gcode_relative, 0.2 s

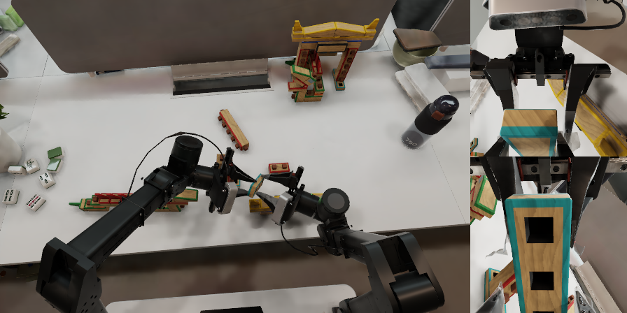R 333 -107 155, 48 88 0, 63 -35 69, 49. L 319 -70 189, -12 -93 -35, -61 35 -71, 31. Camera 39 -28 903, 46 -1 -89, -7 -100 -2

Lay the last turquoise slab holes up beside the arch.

T1 G91 G1 X0.3 Y0.2 Z-0.3 A0.0 B0.0 C0.0 S49.7
T2 G91 G1 X0.6 Y0.2 Z0.0 A0.0 B0.0 C0.0 S19.1
